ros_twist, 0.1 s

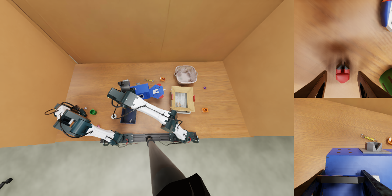R 323 150 239, 71 -1 -70, 13 -98 15, 51. L 180 571 18, -1 -3 -100, 64 -77 2, 42. Camera 19 35 896, 35 -1 -94, -2 -100 0

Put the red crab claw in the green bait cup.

right_twist: {linear: {x: 0.004, y: -0.023, z: 0.025}, angular: {x: 0.02, y: 0.00, z: -0.04}}
right_gripper: {position: 0.010}
left_twist: {linear: {x: 0.000, y: 0.000, z: 0.000}, angular: {x: 0.00, y: 0.00, z: 0.00}}
left_gripper: {position: 0.037}
